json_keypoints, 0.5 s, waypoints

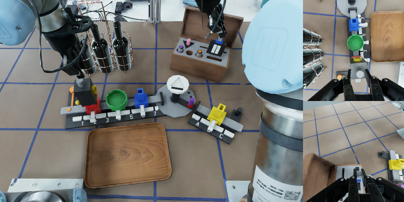R 606 -255 242, -21 -57 -80, -94 34 0, 15. L 412 243 244, 0 -8 -100, -100 -10 1, 37. Camera 4 6 702, 54 1 -84, 1 -100 -1
{"right": {"points": [631.1, -186.3, 337.8, 622.7, -260.6, 242.3, 590.1, -248.8, 242.3]}, "left": {"points": [412.6, 251.9, 364.0, 383.9, 240.1, 244.7, 440.5, 245.6, 244.1]}}

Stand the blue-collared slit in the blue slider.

{"right": {"points": [517.0, -159.1, 381.6, 542.5, -168.2, 264.3, 523.9, -161.1, 261.4]}, "left": {"points": [514.0, 173.9, 363.3, 477.0, 114.0, 262.4, 527.0, 94.4, 270.4]}}
